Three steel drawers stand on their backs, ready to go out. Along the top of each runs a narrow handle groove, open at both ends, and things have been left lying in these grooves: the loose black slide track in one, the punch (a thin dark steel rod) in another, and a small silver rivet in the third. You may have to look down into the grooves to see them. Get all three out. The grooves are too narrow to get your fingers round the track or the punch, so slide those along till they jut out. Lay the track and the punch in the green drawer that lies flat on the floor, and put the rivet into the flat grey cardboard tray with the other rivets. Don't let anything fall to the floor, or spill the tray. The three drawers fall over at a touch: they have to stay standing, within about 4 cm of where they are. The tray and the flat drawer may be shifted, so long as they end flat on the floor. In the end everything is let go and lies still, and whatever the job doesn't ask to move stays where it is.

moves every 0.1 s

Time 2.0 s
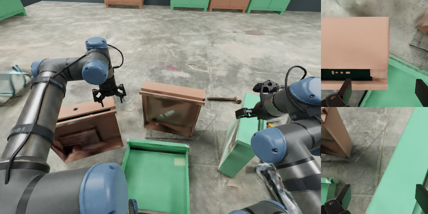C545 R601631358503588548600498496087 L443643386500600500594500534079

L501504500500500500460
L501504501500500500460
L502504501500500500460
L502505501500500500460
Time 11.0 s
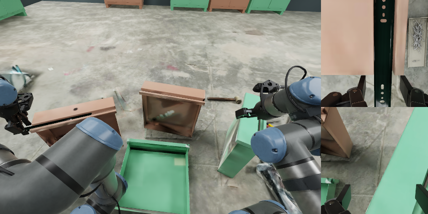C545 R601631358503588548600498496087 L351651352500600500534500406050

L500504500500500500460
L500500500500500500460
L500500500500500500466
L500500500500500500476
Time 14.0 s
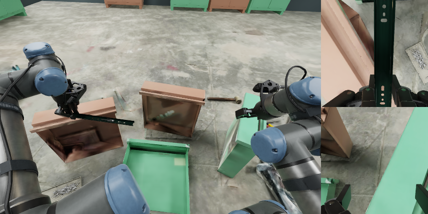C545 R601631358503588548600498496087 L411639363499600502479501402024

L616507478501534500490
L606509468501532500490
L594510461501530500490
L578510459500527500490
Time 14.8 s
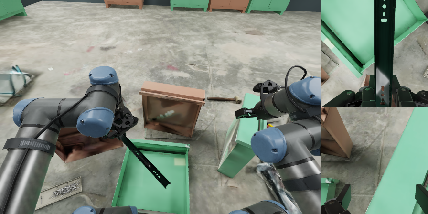C545 R601631358503588548600498496087 L462644340500600503428503431024

L503501497
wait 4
L501503503
L502512509
L505525518
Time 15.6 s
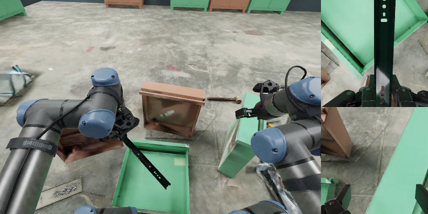C545 R601631358503588548600498496087 L463647341500600503427503431024

L507539526
L511552530
L513563531
L517573528
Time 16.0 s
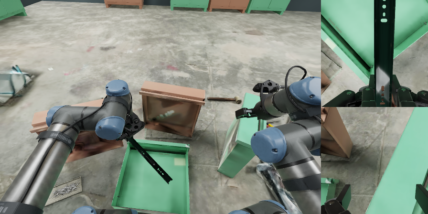C545 R601631358503588548600498496087 L467666351501600503427503431024

L519580523
L521584515
L521585507
L521583498
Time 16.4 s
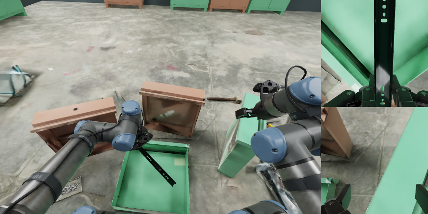C545 R601631358503588548600498496087 L474696356501600503427503431024

L520579489
L518572482
L514564478
L511553476
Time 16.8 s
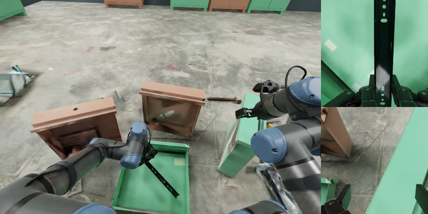C545 R601631358503588548600498496087 L480722350501600503427503431024

L508542477
L506530481
L504519488
L502508495
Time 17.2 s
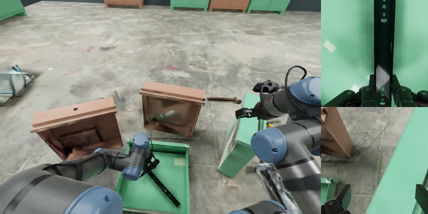C545 R601631358503588548600498496087 L482732344501600503427503431024

L500502499
hold
hold
hold
L500500500500500500518
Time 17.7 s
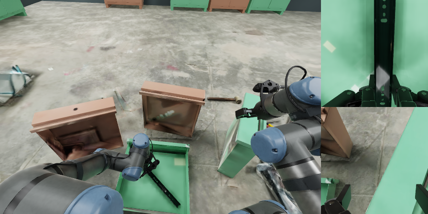C545 R601631358503588548600498496087 L482732344500600503427503431024

L500500500500500500518
L500500500500500500518
L500500500500500500512
hold
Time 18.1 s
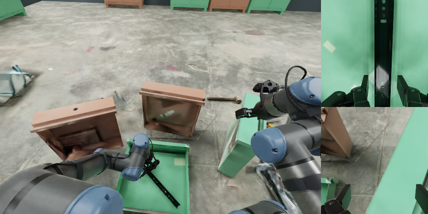C545 R601631358503588548600498496087 L482732344500600503427503431042

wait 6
L500480501
L500461501
L504448508501493500500
L507453513500486500500
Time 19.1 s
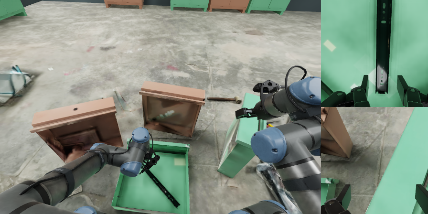C545 R601631358503588548600498496087 L483720345500600503431502428042

L511456518500479500510
L511457519500478500510
L512457520500477499509
L511457520500477499500
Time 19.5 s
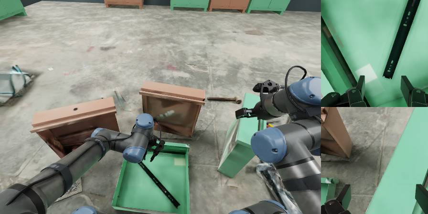C545 R601631358503588548600498496087 L487704351500600503453502412052

L512457520500477499500
L512457519500477500500
L512458520500478500500
L512458520500478500500
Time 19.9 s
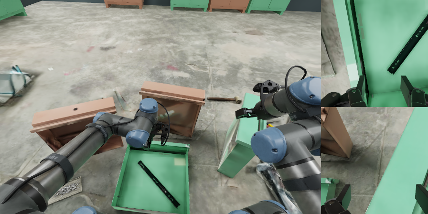C545 R601631358503588548600498496087 L491689358499600503480502402052

L512458520500478500500
L512458519500477499500
L511458519500477499500
L512458520500477499500
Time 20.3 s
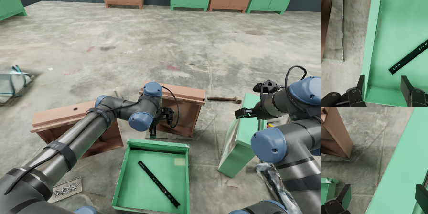C545 R601631358503588548600498496087 L495673365499600502509503400052

L512458520499477500500
L512458520499477500500
L512458519499477500500
L512458520500477500500
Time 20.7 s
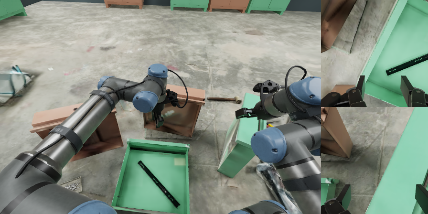C545 R601631358503588548600498496087 L499658372499600501537502407052

L512459520500477499500
L512459520500478499500
L512458519500478499500
L512458519500477500500
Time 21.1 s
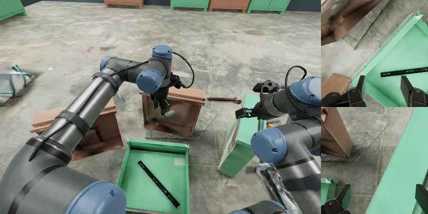C545 R601631358503588548600498496087 L504643379499600501562501421052

L512458520500477500500
L512459520499477500500
L512458520499478500500
L512459519500477499500
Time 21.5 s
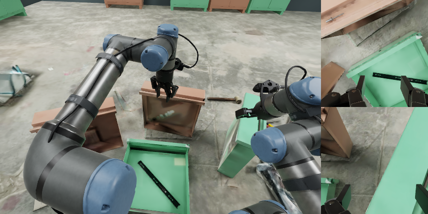C545 R601631358503588548600498496087 L508627386499600500582501442052

L513459519500477499500
L513459519500477499500
L513458520499478500500
L512459520500478500500
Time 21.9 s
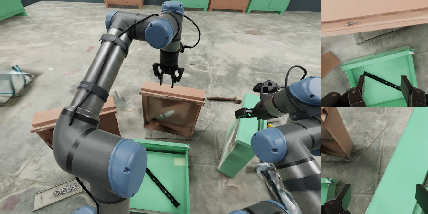C545 R601631358503588548600498496087 L512612393500600500595500468052

L508475513500485500500
L504490505500493500500
hold
hold
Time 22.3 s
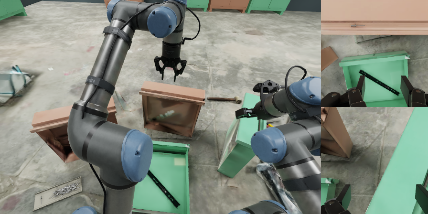C545 R601631358503588548600498496087 L513607395500600500597500477052

hold
hold
L500508508
L494527524
L486552544
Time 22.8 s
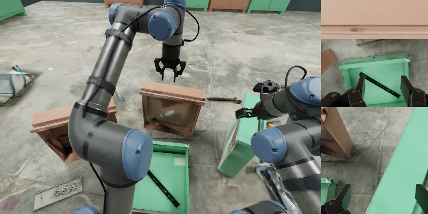C545 R601631358503588548600498496087 L513610398500600500597500477052

L477574555
L473580553
L473576543
L480553527
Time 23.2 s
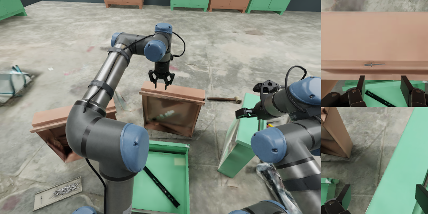C545 R601631358503588548600498496087 L504640418500600500597500477052

L489526512
L497507503
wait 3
L499501500
L499502500
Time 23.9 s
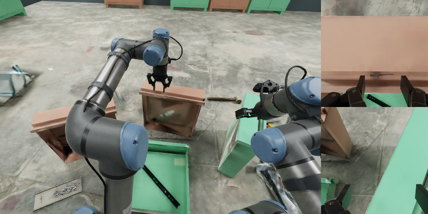C545 R601631358503588548600498496087 L503644419500600500597500477052

L499503500
L500502500
L500502499
L500502499
